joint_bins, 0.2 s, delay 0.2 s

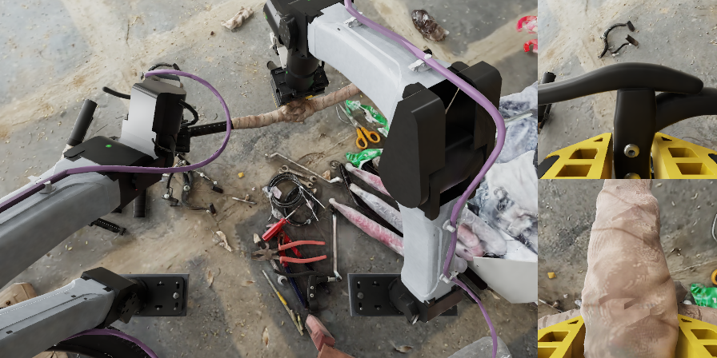R joints 27 133 113 -65 3 10, 424 -61 252, 11 0 -99, 30 -95 3, 46. L joints -24 81 41 -12 -30 -8, 343 210 300, 69 24 -69, 3 -95 -30, 21. Camera 84 0 799, 26 0 -97, 0 -100 0

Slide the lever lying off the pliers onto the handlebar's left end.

128 128 128 129 127 128 0 128 128 128 129 128 129 0
